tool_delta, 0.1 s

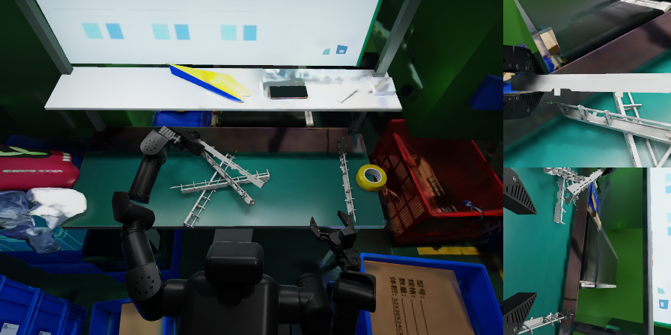R 312 1079 509, -24 29 93, 97 -2 25, 108. L -247 1104 901, 21 73 65, -49 66 -58, 24. Camera 1255, 2 83 56, 100 -2 0

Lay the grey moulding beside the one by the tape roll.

R500494502502499502460 L504503495496497497485
